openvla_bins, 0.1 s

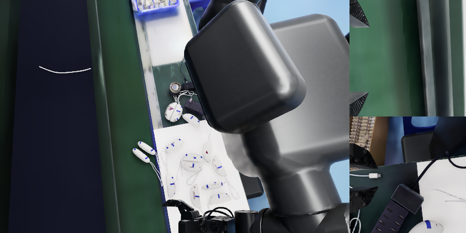R 205 -97 1063, 0 33 94, -100 8 -3, 30. L -55 406 826, -82 20 54, -2 -95 33, 103. Camera 1040, 0 -33 -94

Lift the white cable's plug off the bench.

129 130 138 128 128 128 63 128 128 128 128 128 128 255
